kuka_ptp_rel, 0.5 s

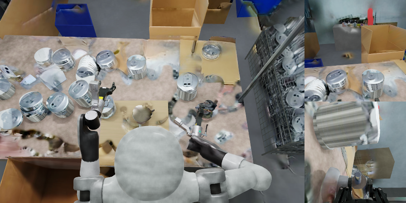R joints 14 53 -64 -99 8 48 -57, 467 -325 114, 95 -29 -11, 6 -16 99, 31. L joints -12 15 1 -115 -16 52 -3, 563 223 312, 94 -16 -29, -17 -98 -1, 69. Camera -34 -21 1328, 42 0 -91, -5 -100 -2

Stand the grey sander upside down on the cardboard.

R: PTP_REL {A1 -8.94, A2 9.32, A3 3.93, A4 -13.22, A5 7.73, A6 -31.31, A7 -1.29}
R: GRIP(0.0)
